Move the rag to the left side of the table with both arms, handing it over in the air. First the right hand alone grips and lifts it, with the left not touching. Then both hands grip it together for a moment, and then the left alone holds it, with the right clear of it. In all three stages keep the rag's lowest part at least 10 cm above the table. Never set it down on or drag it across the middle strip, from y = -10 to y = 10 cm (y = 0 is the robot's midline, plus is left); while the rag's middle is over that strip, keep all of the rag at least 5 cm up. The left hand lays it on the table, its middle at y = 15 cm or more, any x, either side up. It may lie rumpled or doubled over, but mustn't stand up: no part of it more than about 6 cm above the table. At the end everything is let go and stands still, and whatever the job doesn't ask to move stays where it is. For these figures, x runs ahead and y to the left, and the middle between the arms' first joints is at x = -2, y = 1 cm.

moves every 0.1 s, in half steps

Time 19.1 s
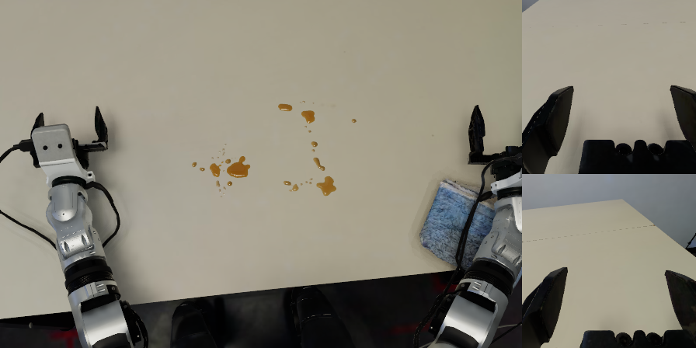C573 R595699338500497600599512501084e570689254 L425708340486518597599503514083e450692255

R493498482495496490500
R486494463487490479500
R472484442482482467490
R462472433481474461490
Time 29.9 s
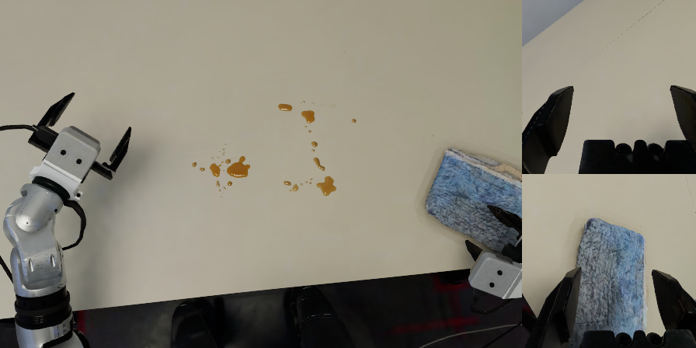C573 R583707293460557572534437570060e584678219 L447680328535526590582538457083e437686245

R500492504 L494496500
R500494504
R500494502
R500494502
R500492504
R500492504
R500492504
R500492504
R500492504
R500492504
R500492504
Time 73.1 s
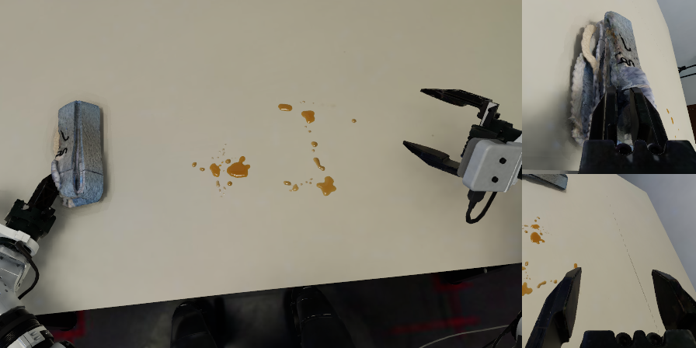C573 R547654315419532548522441577060e584660252 L422711315528527592555417507009e436688240

L504502504
L504502502
L504502502
L504502502
L504502502
L504502502
L504502502
L504502502
L504502502
L504502502
L504502502
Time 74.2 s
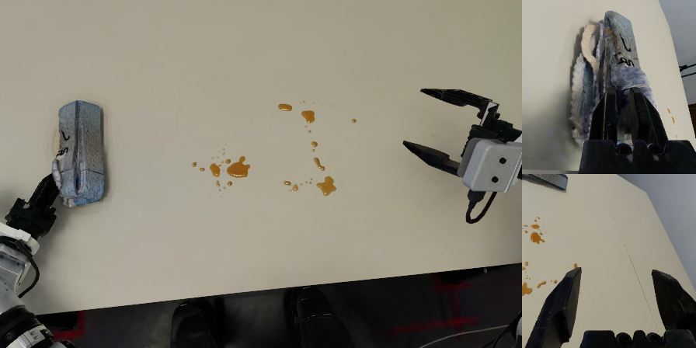C573 R547654315419532548522441577060e584660252 L422711315528528592556417508009e436688240

hold
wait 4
L504494500499500512491
L506490500498498524491
L510478501498500538491
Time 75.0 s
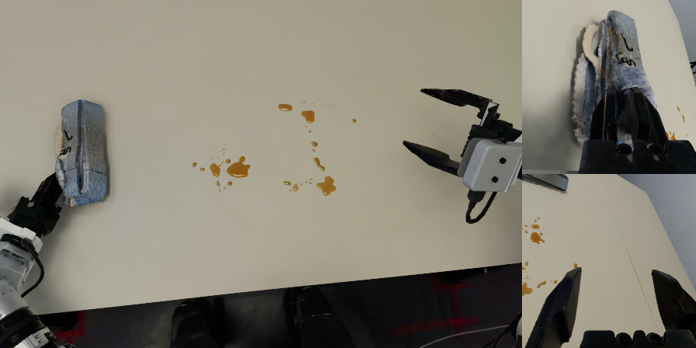C573 R547654315419532548522441577060e584660252 L423711316525532591564424509009e436689239

L512470501497500546491
L514466501496502554491
L518466501496502554491
L518472501496504556491
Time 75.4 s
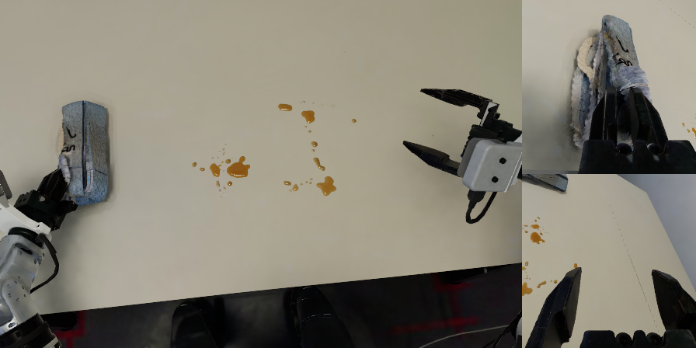C573 R547654315419532548522441577060e584660252 L426706316515542590584447510009e437691236

L520478501494504556491
L522482501494504558491
L522482499492504558491
L522486499492504558491
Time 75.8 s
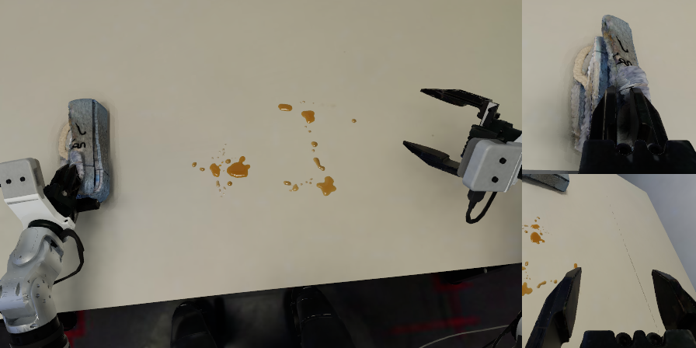C573 R547654315419532548522441577060e584660252 L431703316503549587597478508009e437691236

L522488499492504558491
L524492502492506558491
L524494502492506558491
L524500502492506558491
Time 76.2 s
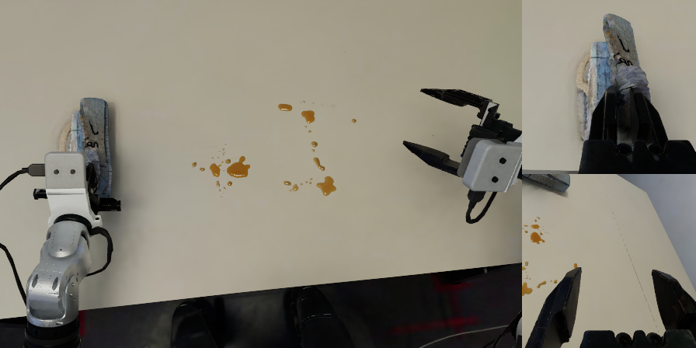C573 R547654315419532548522441577060e584660252 L437702317491552585599512503009e437690238

L526504502492506558491
L524508502494506558491
L526512502492508558491
L522516503494508560491
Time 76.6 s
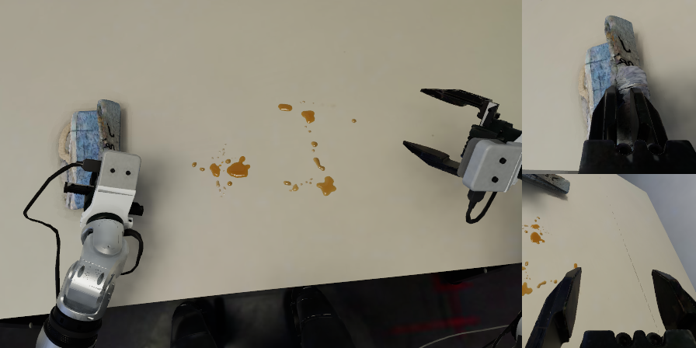C573 R547654315419532548522441577060e584660252 L443704317479551584590544495009e438690241

L522518503494508560491
L522526503496508558491
L522528503496508558491
L520528505498506554491
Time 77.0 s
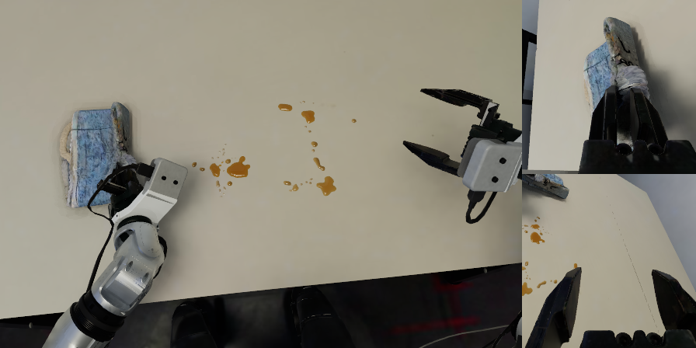C573 R547654315419532548522441577060e584660252 L448709318469545584569571488009e440690245

L516528505499504550491
L512524505499504542491
L510520505498502536491
L502508504501500522491
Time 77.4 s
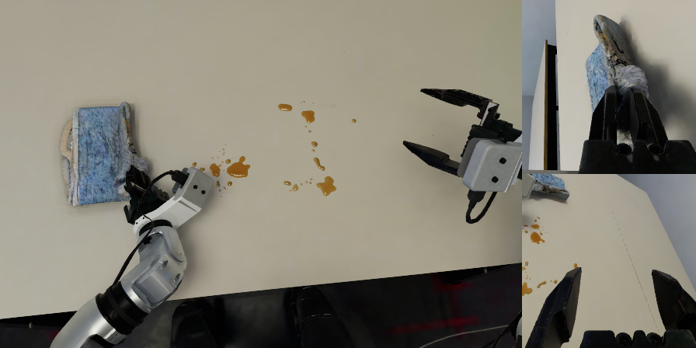C573 R547654315419532548522441577060e584660252 L452713318462538585550585484009e443691248

L496502502501498510491
L494496502
L492496501
L492496501
L494496504
L494494504
L492496503
L494494504
L494494504
L494494504
L494494504
L494494504
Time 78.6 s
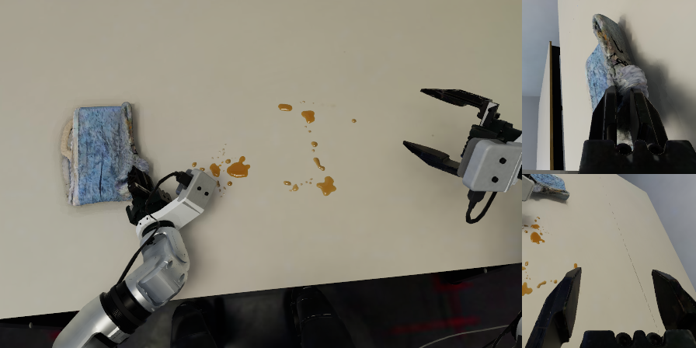C573 R547654315419532548522441577060e584660252 L452714318461537585548586484009e444691249

L494496502
L496496502
hold
hold
hold
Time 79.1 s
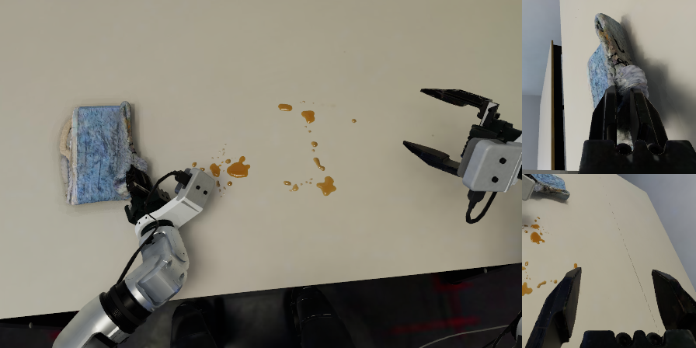C573 R547654315419532548522441577060e584660252 L451713318461536585547587485009e444691249

L500500500500500500537
L500500500500500500537
L500500500500500500528
L500500500500500500509
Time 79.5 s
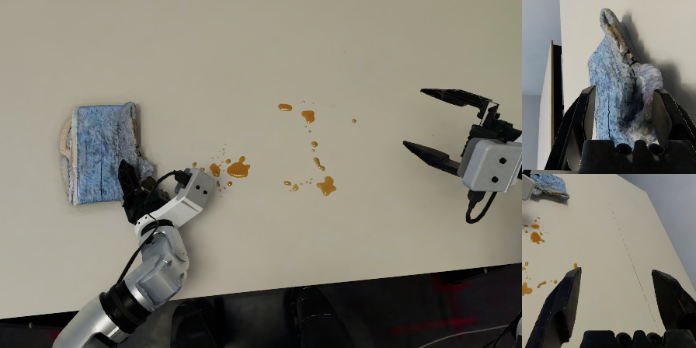C573 R547654315419532548522441577060e584660252 L451713318461536585548587485044e444691249

hold
hold
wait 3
L519498489500508500500
L539494479500514500500
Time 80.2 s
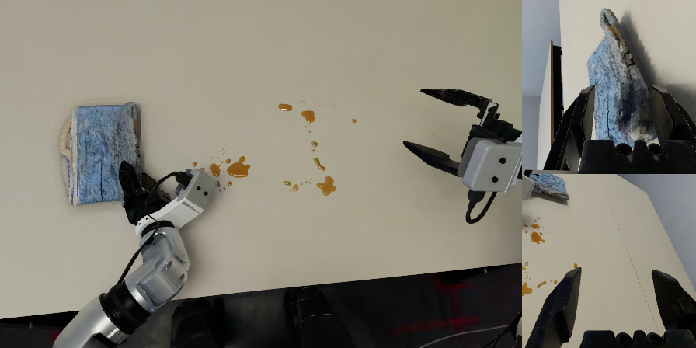C573 R547654315419532548522441577060e584660252 L453713317462536585548586484045e443691248

L556480468504526496500
L558468464506530494500
L542448469509532485514
L524436477512532477514
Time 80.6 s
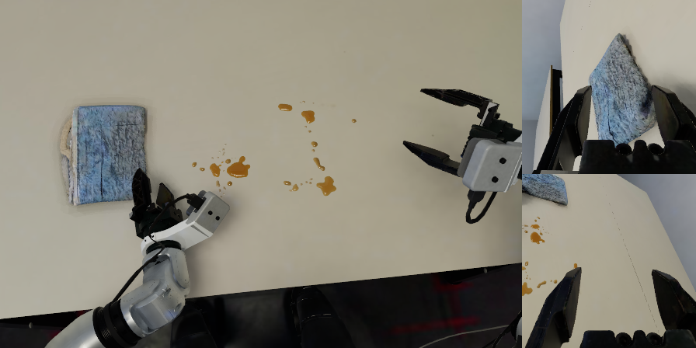C573 R547654315419532548522441577060e584660252 L459707312478534591548585480054e439689244

L507432482512528473515
L513432489512528471509
L510444493510520477508
L508456495507516482500
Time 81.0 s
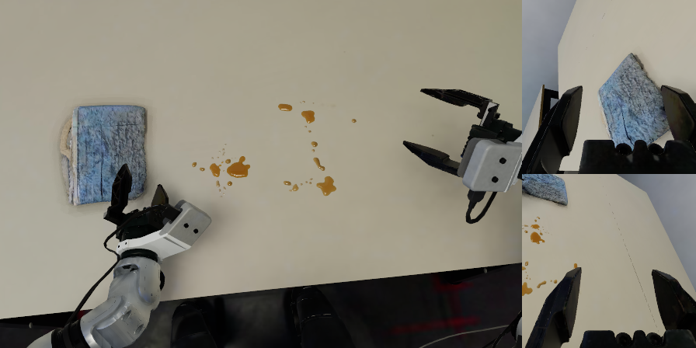C573 R547654315419532548522441577060e584660252 L459696310494530595557580478067e431682237

L508478497503510488500
L504490498500504494500
hold
hold
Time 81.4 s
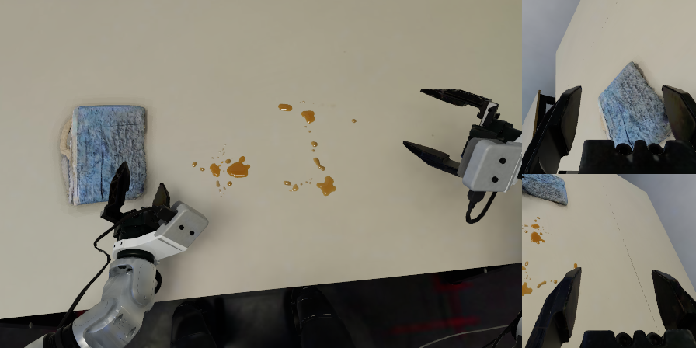C573 R547654315419532548522441577060e584660252 L460694310498529596559578477068e430680236

hold
hold
hold
hold
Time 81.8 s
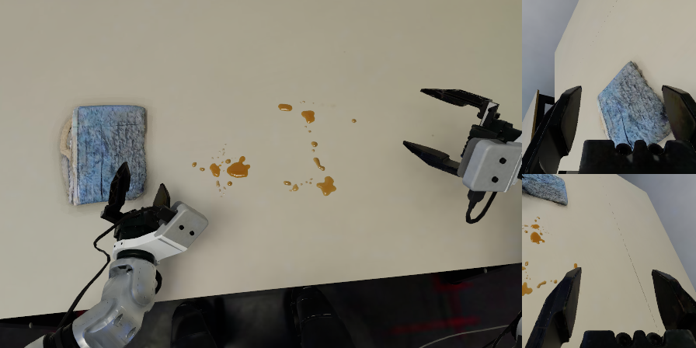C573 R547654315419532548522441577060e584660252 L460694310498530595559577477068e430680236

hold
hold
hold
hold
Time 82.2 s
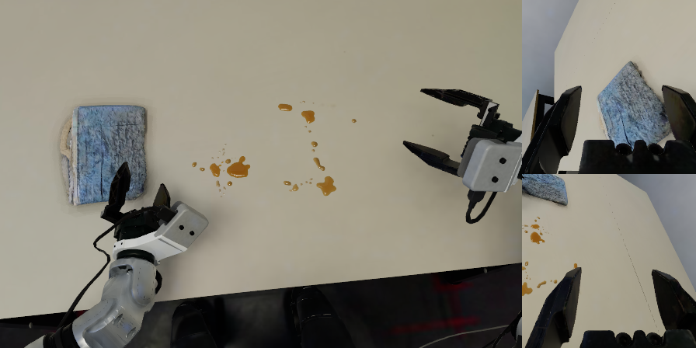C573 R547654315419532548522441577060e584660252 L460695310498530595559577477068e430680236

hold
hold
hold
hold
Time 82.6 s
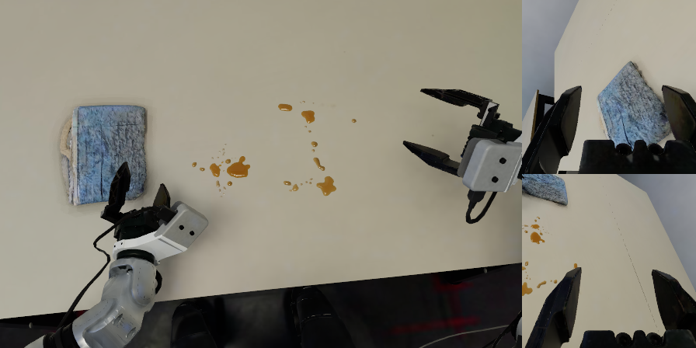C573 R547654315419532548522441577060e584660252 L460694310498530595559577477068e430680236

done
